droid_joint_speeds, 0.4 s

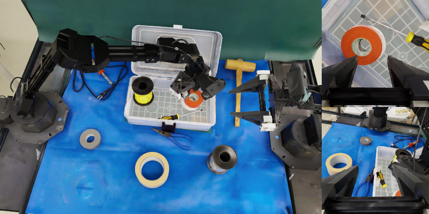R joints 2 -50 60 0 6 -10, -5 -166 280, -2 96 -28, 99 6 16, 54. L joints 16 40 -30 -7 75 61, 124 -69 82, -9 -10 -99, -71 70 -1, 40. Camera -320 13 849, 44 2 -90, 9 -100 2

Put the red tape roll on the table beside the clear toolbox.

[0.01, 0.43, -1.01, 0.00, 1.90, 0.23, 0.37, -0.01, 0.04, 0.04, 0.00, -0.09, 0.00, 0.37]
